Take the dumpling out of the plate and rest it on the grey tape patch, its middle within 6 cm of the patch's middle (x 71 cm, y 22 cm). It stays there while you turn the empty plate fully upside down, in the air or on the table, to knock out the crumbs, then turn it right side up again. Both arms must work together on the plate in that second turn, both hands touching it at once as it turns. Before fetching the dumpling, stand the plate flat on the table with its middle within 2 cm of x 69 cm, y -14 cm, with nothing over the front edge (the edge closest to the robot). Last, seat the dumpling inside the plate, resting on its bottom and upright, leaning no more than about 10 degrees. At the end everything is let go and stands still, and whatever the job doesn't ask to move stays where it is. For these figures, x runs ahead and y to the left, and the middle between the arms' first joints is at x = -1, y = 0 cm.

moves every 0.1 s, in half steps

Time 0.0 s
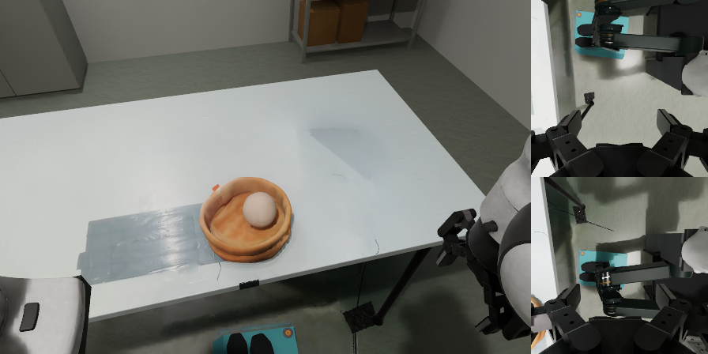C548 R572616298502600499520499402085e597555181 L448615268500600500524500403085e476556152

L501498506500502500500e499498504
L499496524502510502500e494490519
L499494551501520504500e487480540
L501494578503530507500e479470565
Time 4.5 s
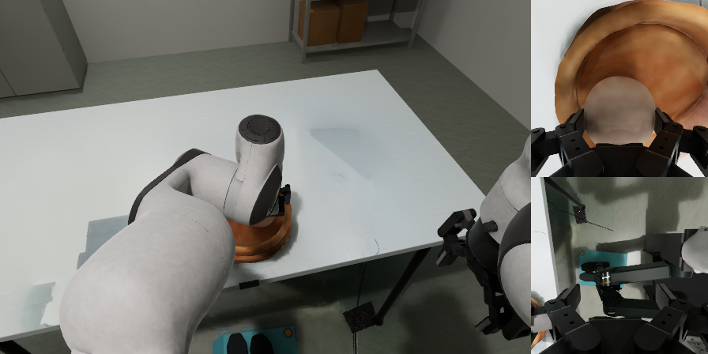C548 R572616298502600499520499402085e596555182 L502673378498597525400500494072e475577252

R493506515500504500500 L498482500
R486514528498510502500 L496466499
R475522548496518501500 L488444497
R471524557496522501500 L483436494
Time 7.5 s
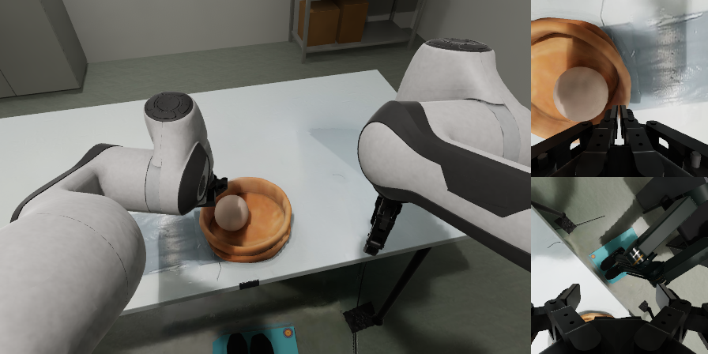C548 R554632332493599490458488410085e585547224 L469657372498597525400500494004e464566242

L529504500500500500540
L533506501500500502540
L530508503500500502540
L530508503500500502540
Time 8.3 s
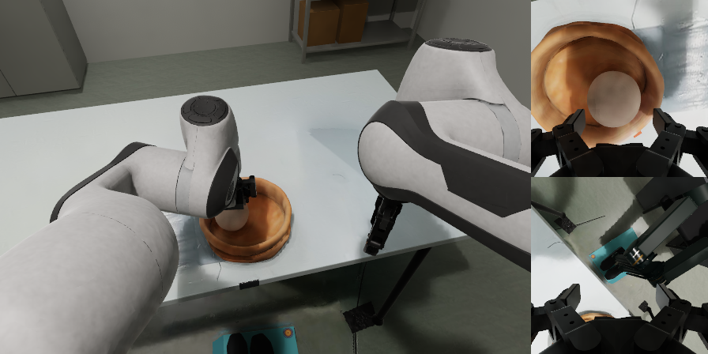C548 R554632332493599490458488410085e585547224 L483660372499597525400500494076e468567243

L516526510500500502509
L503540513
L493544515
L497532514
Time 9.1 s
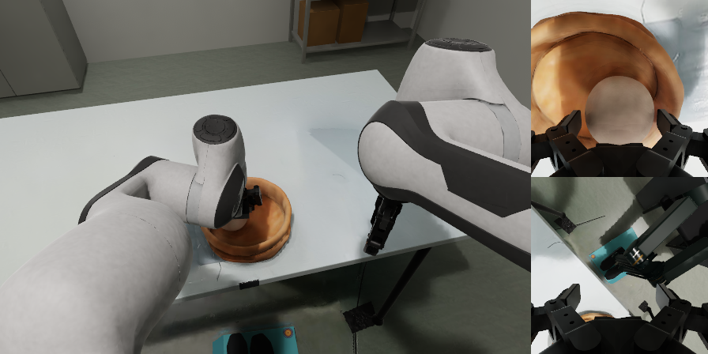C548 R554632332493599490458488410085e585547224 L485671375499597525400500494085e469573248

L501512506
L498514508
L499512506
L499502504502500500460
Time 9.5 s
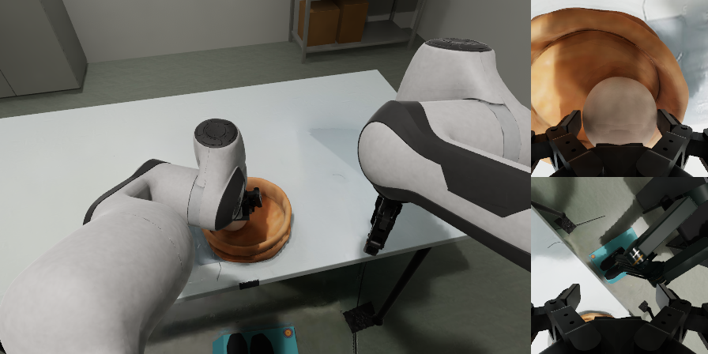C548 R554632332493599490458488410085e585547224 L485674375499597525400500494083e469574250

L500494502502500500460
L498496500500500502460
L498500498500498502460
L500500498500498502460
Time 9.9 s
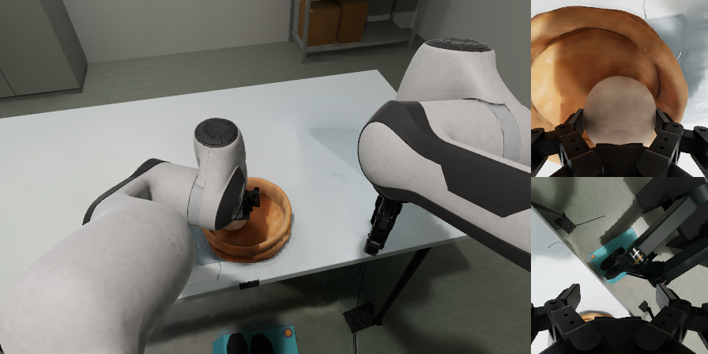C548 R554632332493599490458488410085e585547224 L485673376498597525400500494073e469574249

L500500500500500500460
L500482500
L498464500
L497442497
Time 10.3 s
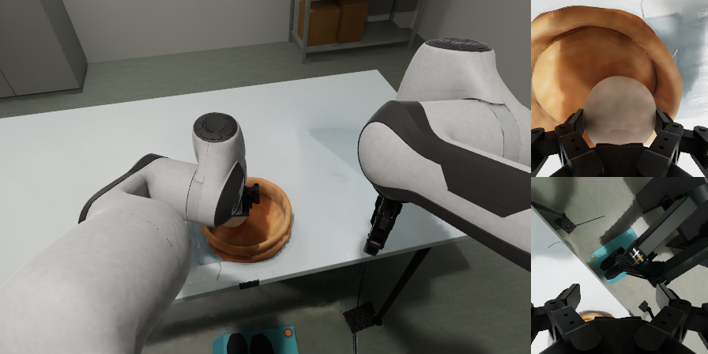C548 R554632332493599490458488410085e585547224 L484668376498597526400500494073e469572248

L497432495
L484436490
L472442486
L457450480
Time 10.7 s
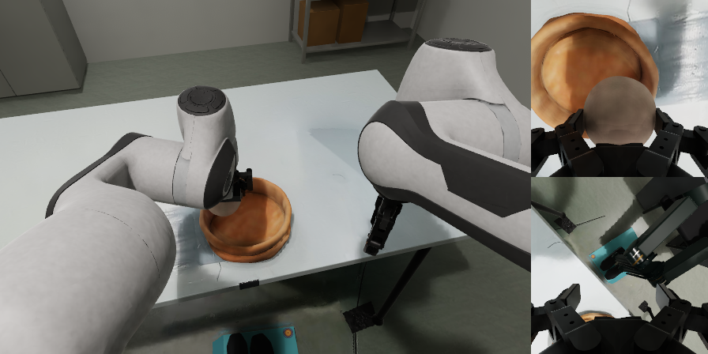C548 R554632332493599490458488410085e585547224 L481656374498597526400500494073e468568243

L456454478
R488504510497502503500 L453460473
R475506521494506509500 L453464473
R459510538486512515500 L473482484
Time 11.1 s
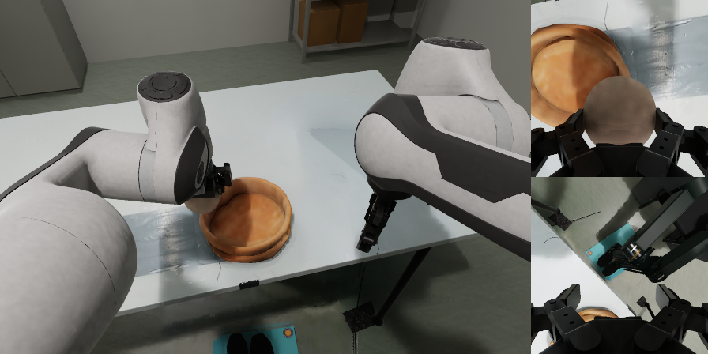C548 R550633335488598487456483412085e585548228 L469647369498597526400500494073e465562237

R451510544484514519500 L495496495
R449510546481516522500 L510504502
R449508544480518524500 L503502503
R452508542478518524500 L498498502
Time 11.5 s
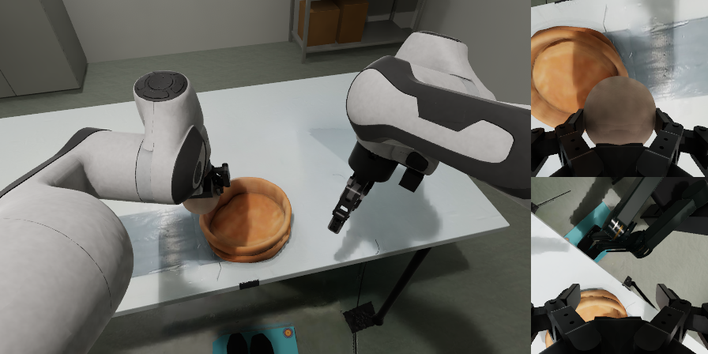C548 R540635342472593477450466420085e583551242 L470647369498597525400500494073e465562236

R454508543478518524500
R454506539478518524500
R456506539480518524500
R459506538480518524500
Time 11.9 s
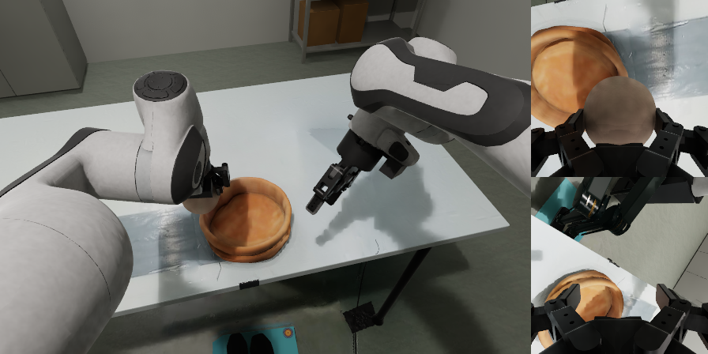C548 R531637350452582469448445434085e583556256 L470647369498597525400500494073e465562236

R457508538478520526500
R457508538478518526500
R457508538478518524500
R457508538478518524500
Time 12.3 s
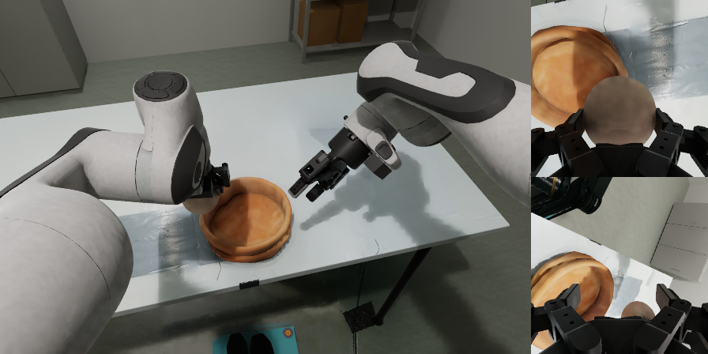C548 R521638359431564465453424454085e584564268 L470647369498597525400500494073e465562236

R455508537480518524500
R456508539480518524500
R454508539478518524500
R452510541478518524500
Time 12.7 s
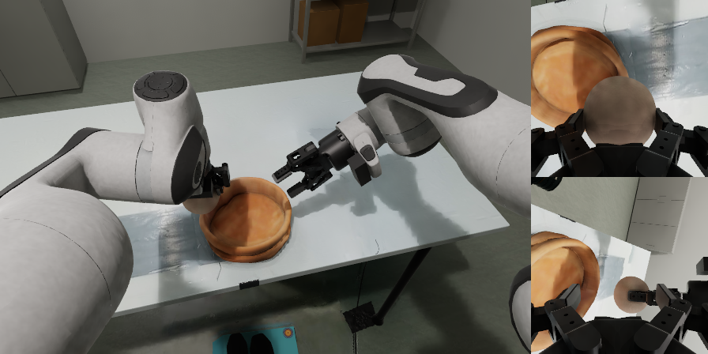C548 R511640367416544467464411472085e584572276 L470647369498597525400500494073e465562236

R452512542478518524500
R454510541481516520500
R459508536486514517500
R467506529489510512500
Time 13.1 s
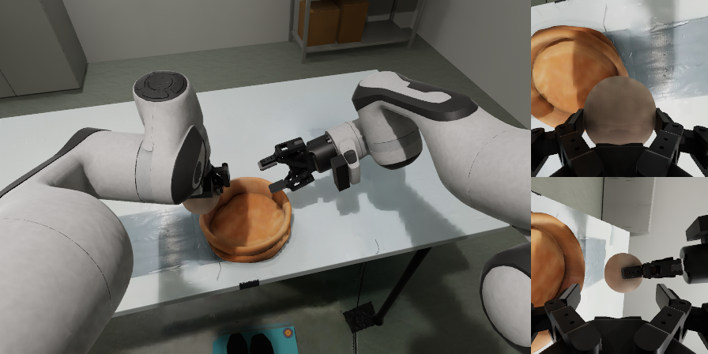C548 R503641374408527473476404487085e584580283 L470647369498597525400500494073e465562236

R482506515494506507500
R487506513495504503500
R485504513495504503500
R480506514495504505500
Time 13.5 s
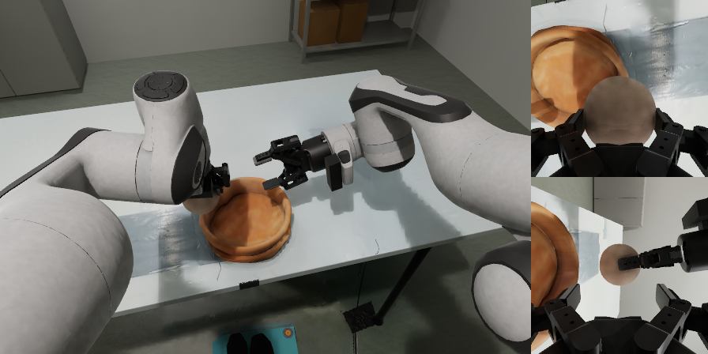C548 R500641377406522475479403491085e584582284 L470647369498597525400500494073e465562236

R483510513495504505500
R487508511495504503500
R488506510
R487506511498502502500
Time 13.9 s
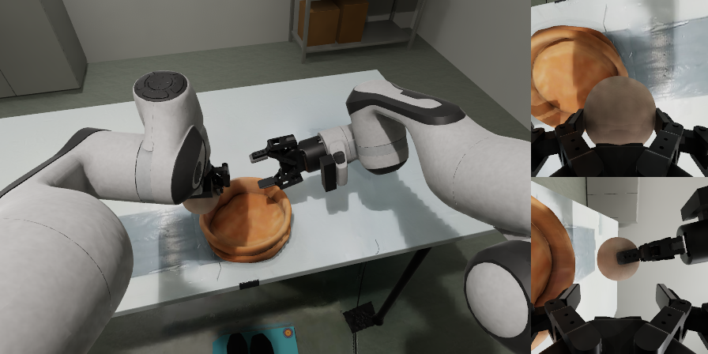C548 R497642379405519477482402494085e584585286 L470647369498597525400500494073e465562236

R488508510495502503500
R492508507
R496504501
hold
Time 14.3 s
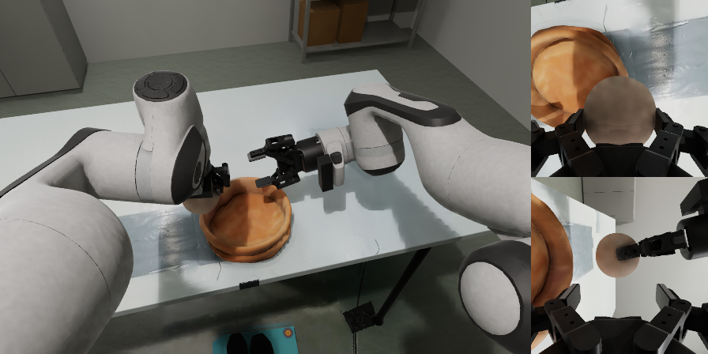C548 R496642381404517477484401496085e583586287 L470647369498597525400500494073e465562236

R498504498
R498506498
R498506498
R498504500
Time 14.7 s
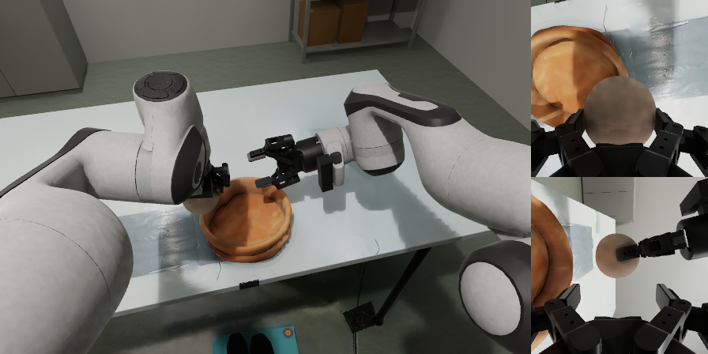C548 R496643380404517477484401496085e583586287 L470647369498597525400500494073e465562236

hold
hold
hold
L500500500500492498490
L500500500499482496490
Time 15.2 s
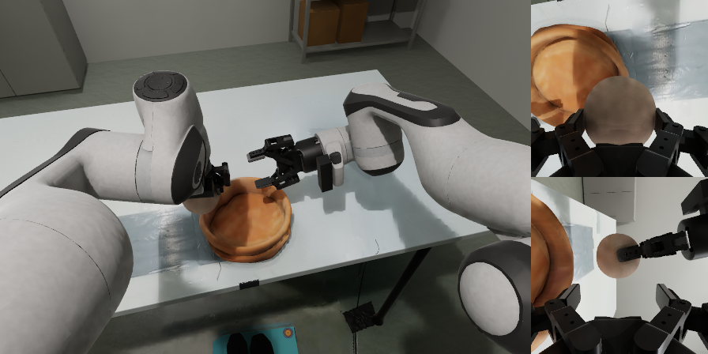C548 R496643380404517477483402496085e583586287 L470647369499597525400501491073e465562236

L500500502499474494490
L500500502500468492490
L500500502500466492490
L500500500500468492490
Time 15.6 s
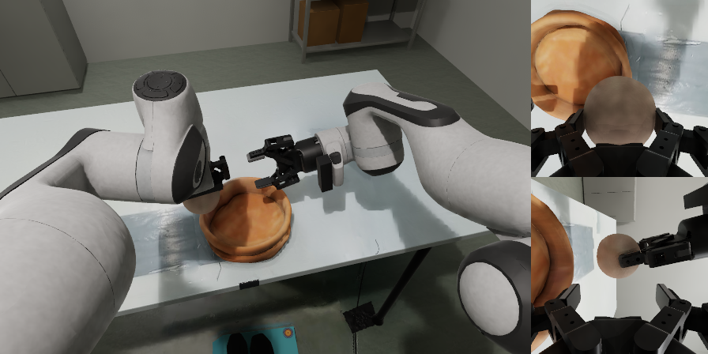C548 R496643380404517477483402496085e583586287 L470647369499597525405507469073e465562236

L500500500500468492490
L500500502500466492490
L500500502499466494490
L500500500499468494490
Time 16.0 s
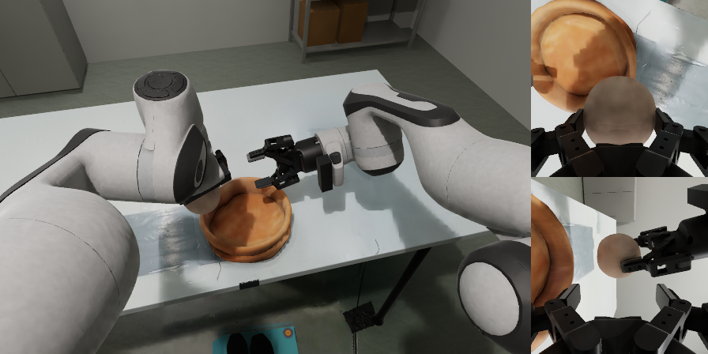C548 R496643380404517477483402496085e583586287 L470647369498597525418513444073e466562236

L500500500500468492490
L498500502500466492490
L500500502502466492490
L502500500502466492490
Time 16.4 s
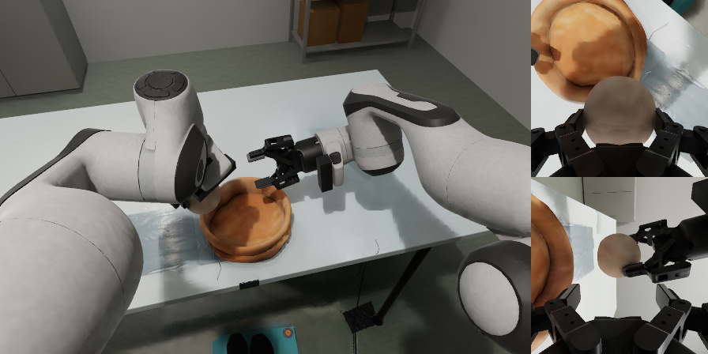C548 R496643380404517477483402496085e583586287 L470647369498597525434518427073e467562236

L500500500500466492490
L498500500500468492490
L500500502500468492490
L502500500500466492490
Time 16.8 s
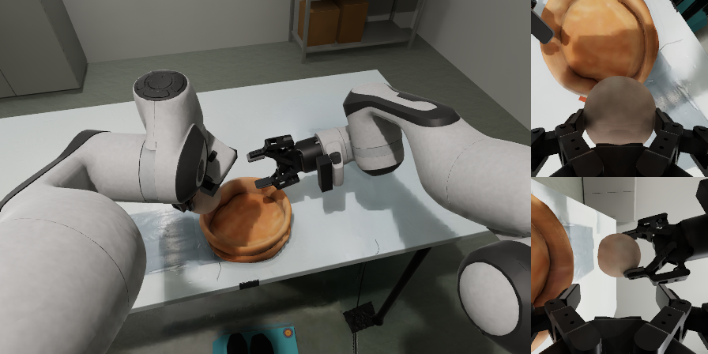C548 R496643380404517477483402496085e583586287 L470647369499597525459522412073e468562236

L500500500501482496490
hold
hold
hold
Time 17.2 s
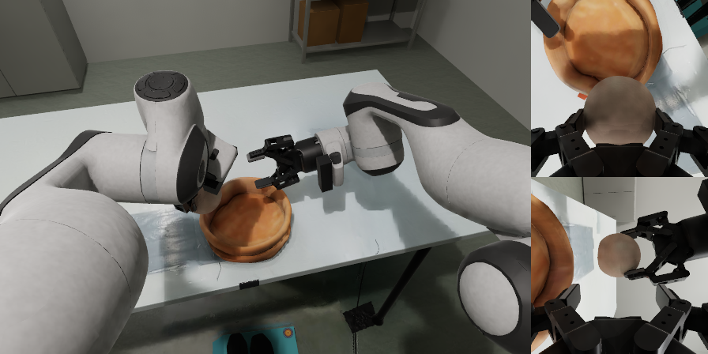C548 R496643380404517477483402496085e583586287 L470647369498597525463523410073e468562236

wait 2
R510504500502500492500 L486508499
R520508502503500484500 L470516497
R528510504504502474500 L454528496502512502490
R528510502505502470500 L448532497503526503490
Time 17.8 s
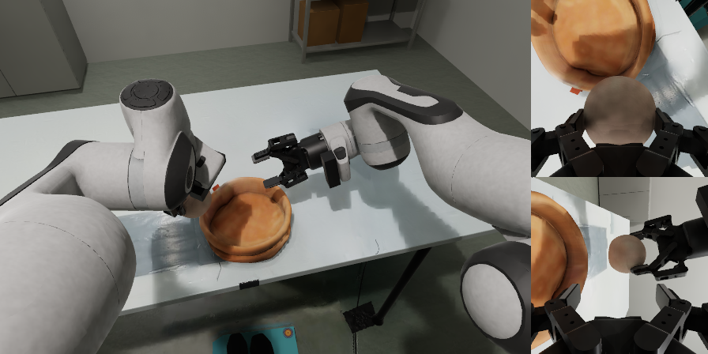C548 R500644381407528478473404495085e583584286 L464650368498597526459522411073e467562236

R527514500505502468500 L454532496503534503490
R527514500503502470500 L458528497503536503490
R526514502503502470500 L466522498503536505490
R524514501505502468500 L467522499505536505490
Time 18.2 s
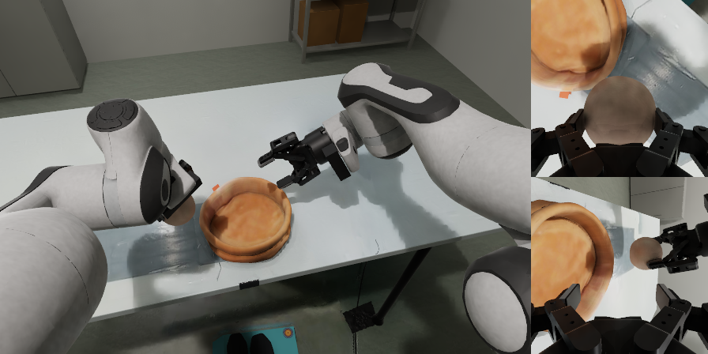C548 R507648382417551480449414492085e580579282 L454656367502596528434522428073e462562236

R522512503505502468500 L467522499505536503490
R520512500505502468500 L466524497505536503490
R522516501505502470500 L466522498503536503490
R522516501505502470500 L467520499503536505490
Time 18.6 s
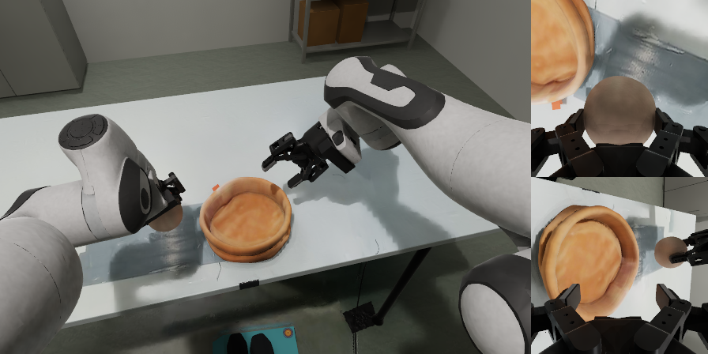C548 R511650382428568482433426490085e577576279 L447660366506595530418522446073e458563237

R522516501505502468500 L469520499505536503490
R522516501505502468500 L467522499505536503490
R522516501505502468500 L466528497505536503490
R522518501503502470500 L464530498503536505490
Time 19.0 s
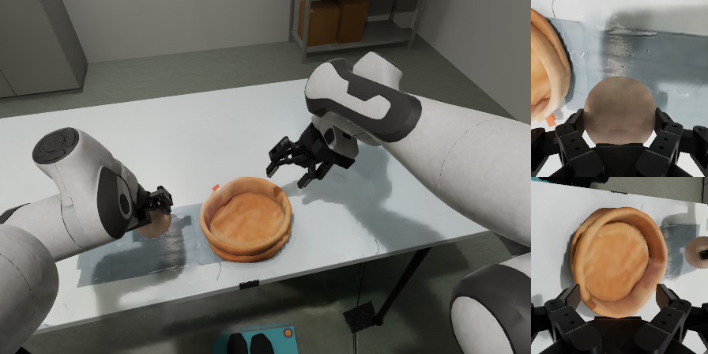C548 R515653383446583485418444489085e573575277 L439665365510595530406519471073e453564238

R522520503505502470500 L467540501503534503490
R522522503505500470500 L469548501503532503490
R512514501502500482500 L483532502504518501490
R510514502502502484500 L491526502
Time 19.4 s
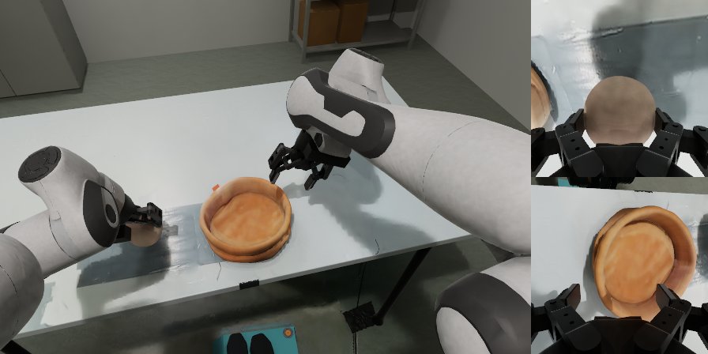C548 R519657383464592488408462488085e569575276 L433673364514594530402517492073e447568241

R516516503503502484500 L500526502
R512520501504500482500 L494538499
R504514499503500488500 L491532502e474516508
R508516502501500494500 L497510503500500500514e475510501
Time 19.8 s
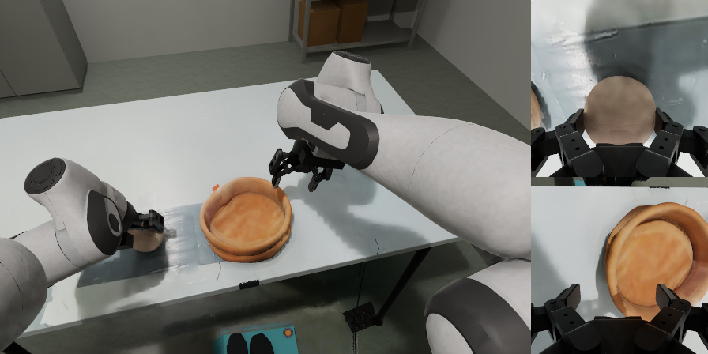C548 R521661383473596490405472488085e567575276 L432679364514594530402517492073e445570242

R508516502 L500498502500500500512
R506520501 L502500502500500500512
R502516500500500500500 L504502501498500500506
R500512500
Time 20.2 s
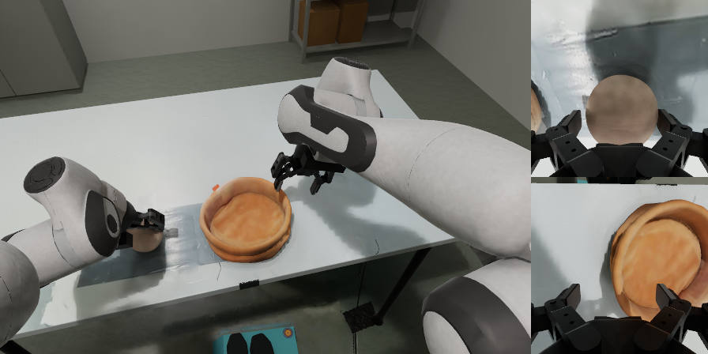C548 R523664384474596490405473488085e567576276 L432679364514594530402517492085e444571242

R500514500
R502514500500500498500 L500502502e484504498
R502510498 Le484504498
hold
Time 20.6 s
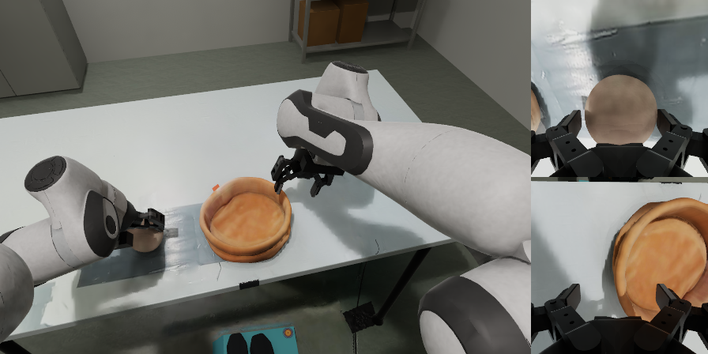C548 R523666384475596489404474488085e567577277 L432679364514594530402517492085e442571241

hold
L506498501
hold
hold
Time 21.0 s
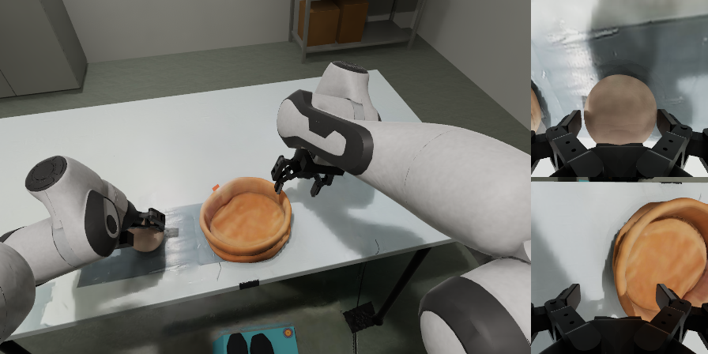C548 R523666384475596490404474488085e567577277 L432679365514594530402517492085e442571242

hold
hold
L497486495
L494470490
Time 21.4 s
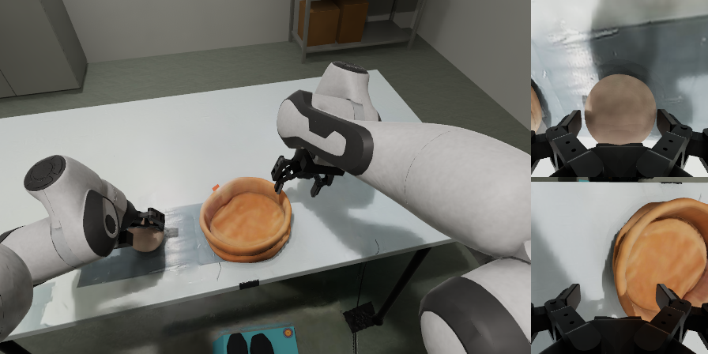C548 R523666383475596490404474488085e567577277 L432678364514594530402517492085e442570240

L492448482
L495438478
L518444485496500501500
L536452496493500505500
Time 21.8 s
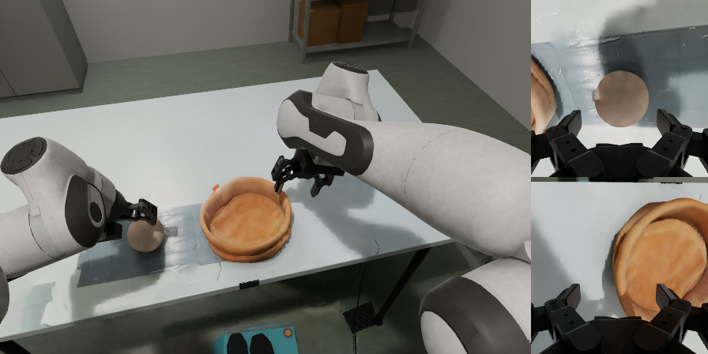C548 R523666383475596490404474488085e567577277 L433666361513595528402516491085e445565235

L557470511490498506500
L558482517488496508500
L555496520488496510500
L556498525488496510500
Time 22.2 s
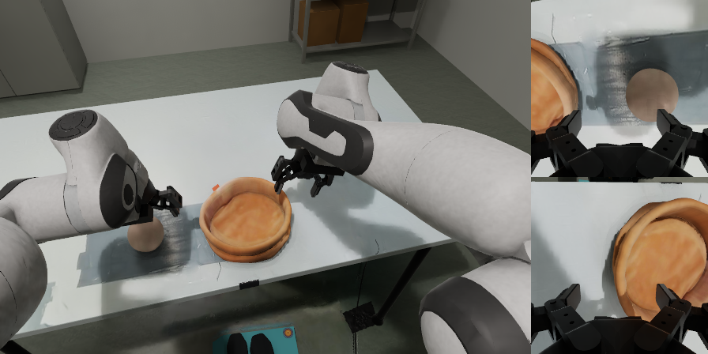C548 R523666383475596490404474488085e567577277 L444662363508597521401511489085e450565237

L560500526488496508500
L558500523488496508500
L531500515493498505500
L526502514495498505500
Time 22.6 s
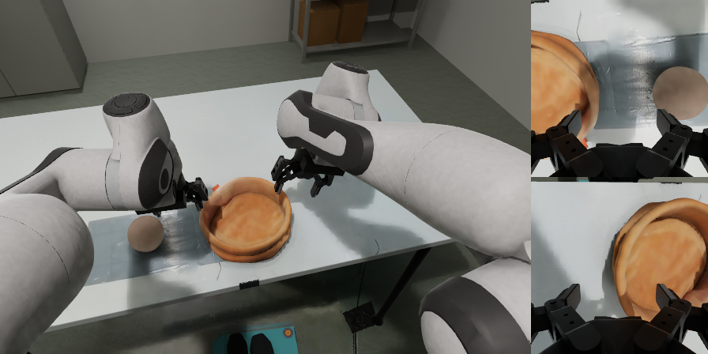C548 R523666383475596490404474488085e567577277 L456662367503599514401505486085e455569243

L524502513495498505500
L539504517493498505500
L530502513
L510504510
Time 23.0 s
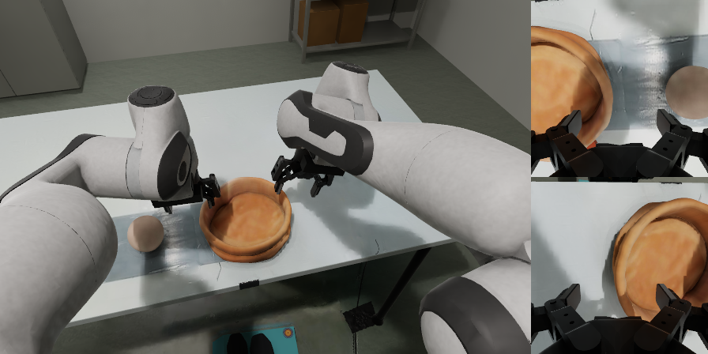C548 R523666383475596490404474488085e567577277 L462663369500599510401502485085e457572247

L507506508
L519510508
L519508508
L512506509
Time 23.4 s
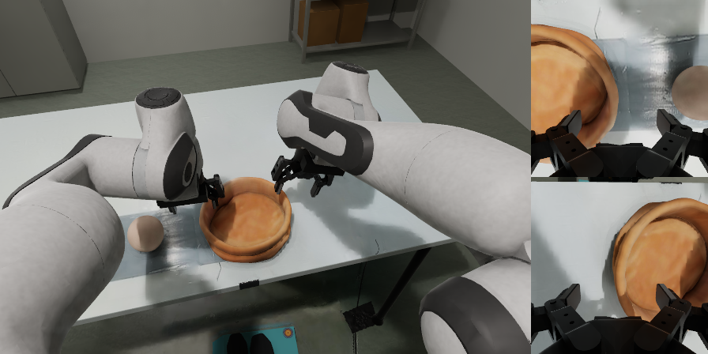C548 R523666383475596490404474488085e567577277 L464664370500599510401502484085e458573248

L510506508
L512508509
L510506508
L505502507
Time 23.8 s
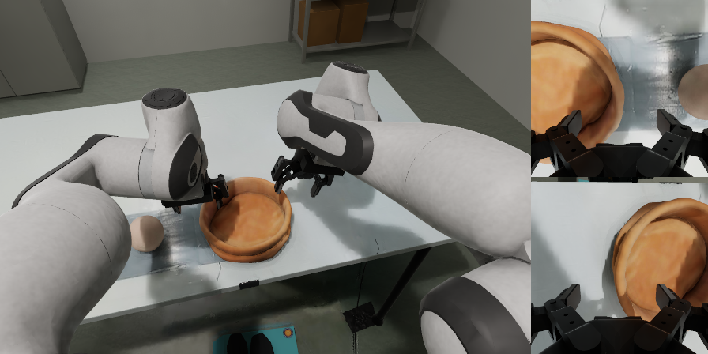C548 R523666383475596490404474488085e567577277 L466665371500599510401502484085e458574249

L501500504
hold
hold
R494512499500500500468 L501516504500500502468
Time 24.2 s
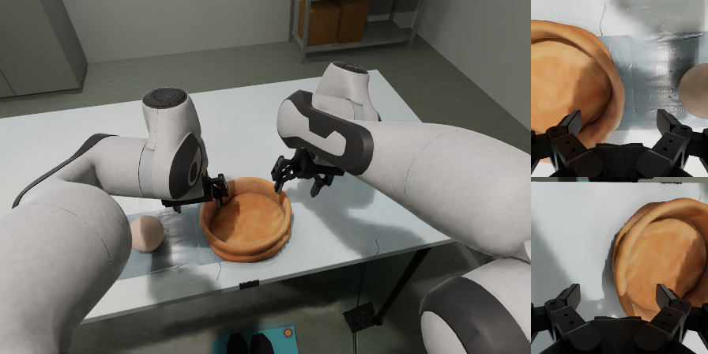C548 R523666383475596490404474488083e567577277 L466665372500599510401502484083e458574249

R490526498500500500468 L501530504500500502468
R488542499500500500471 L503544507500502500472
R488542499502500500480 L500542508500502500482
R490534500502500500489 L497534505500502500491
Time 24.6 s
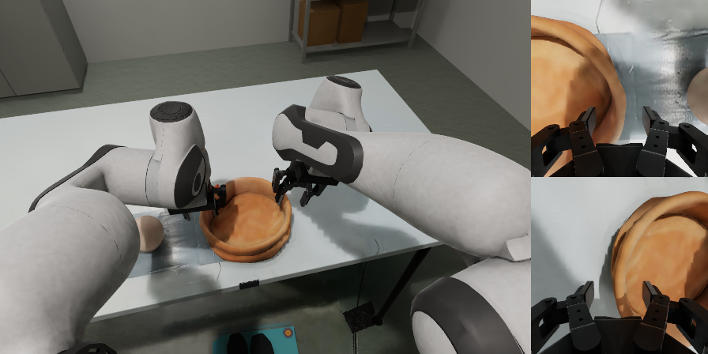C548 R521673383475596490404474488055e566578278 L466673372500600509401501485053e458577252

R494514499 L499516504
R496512499 L502512502
R496516501 L500514502
R496520501 L500520502
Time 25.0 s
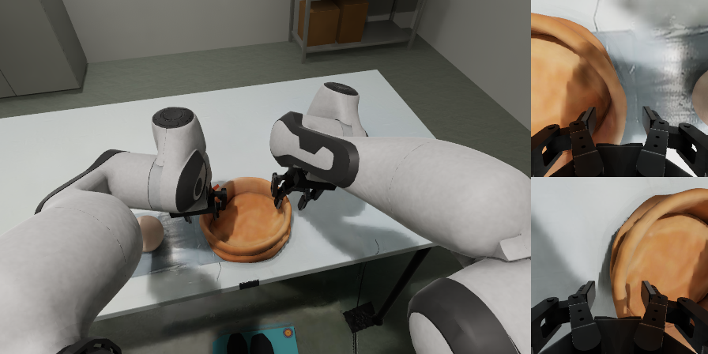C548 R520677382475596490404474488053e565579278 L466677373500600509401501486053e458579253

R494518501 L499518504
R496512499 L502514502
R496512499 L502512502
R496516499 L502514502
